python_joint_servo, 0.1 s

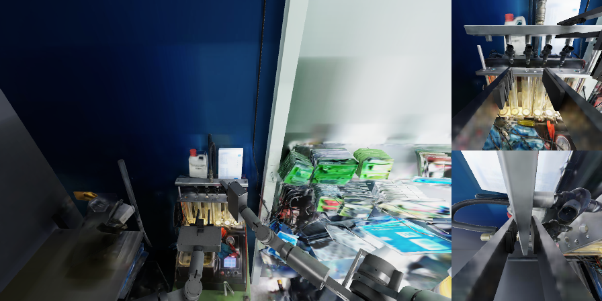R joints 134 -89 -130 -41 80 -13 32, 737 26 387, 86 51 0, 0 0 -100, 17. L joints 68 96 -36 -48 85 65 -108, 630 109 318, 100 -2 0, -2 -100 0, 40. Torso joints 442. Base. Camera 55 -1 1031, 83 1 -55, 0 -100 -1
right.servo_j([2.331, -1.549, -2.261, -0.713, 1.398, -0.235, 0.562])
right.gripper.move(0.017)
left.servo_j([1.183, 1.670, -0.626, -0.844, 1.488, 1.134, -1.888])
left.gripper.move(0.040)
torso.move(0.442)
base.move(0.000, 0.000, 0.000)

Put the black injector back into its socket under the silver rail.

right.servo_j([2.344, -1.543, -2.297, -0.695, 1.391, -0.249, 0.603])
right.gripper.move(0.000)
left.servo_j([1.183, 1.670, -0.626, -0.843, 1.488, 1.135, -1.888])
